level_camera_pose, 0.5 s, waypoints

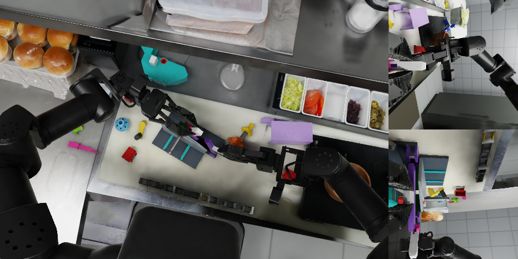R 86 983 173, -93 27 25, -24 -96 14, 22. L 0 904 220, 84 16 -51, -52 0 -85, 15. Camera 1110, 0 97 24, 100 0 0
R521746293407527525476404514022 L500726305584516449448500415015

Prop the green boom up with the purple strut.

R519746294407526524477404514009 L500726305584517449448500415001
